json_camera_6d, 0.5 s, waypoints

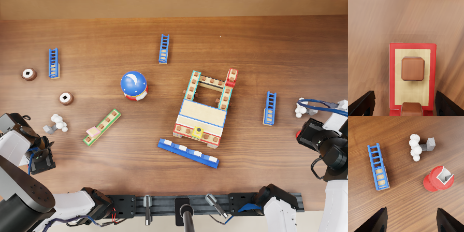R 387 39 604, 27 -24 93, 89 43 -14, 47. L -446 154 745, -29 44 85, -42 -86 30, 54. Camera 780, 0 -30 -95
{"right": {"position": [0.387, 0.039, 0.604], "rotation": [0.365, -0.871, -0.328, 0.892, 0.428, -0.144], "gripper": 0.047}, "left": {"position": [-0.446, 0.154, 0.745], "rotation": [-0.858, 0.269, -0.437, -0.420, -0.857, 0.297], "gripper": 0.054}}

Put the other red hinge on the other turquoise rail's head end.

{"right": {"position": [0.387, 0.039, 0.604], "rotation": [0.365, -0.871, -0.328, 0.892, 0.428, -0.144], "gripper": 0.047}, "left": {"position": [-0.450, 0.152, 0.752], "rotation": [-0.859, 0.267, -0.437, -0.412, -0.867, 0.280], "gripper": 0.055}}
